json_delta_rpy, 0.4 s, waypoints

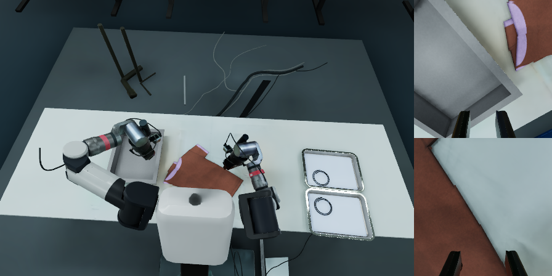R 340 -150 53, -4 29 -96, 48 -84 -27, 45. L 319 309 206, 0 0 -100, -64 -77 0, 25. Camera -166 -33 1343, 47 2 -88, 5 -100 1

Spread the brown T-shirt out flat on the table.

{"right": {"position": {"x": 34.4, "y": 108.2, "z": -21.6}, "rotation": {"roll": -10.4, "pitch": -2.2, "yaw": 26.2}}, "left": {"position": {"x": 0.1, "y": 0.0, "z": 0.1}}}
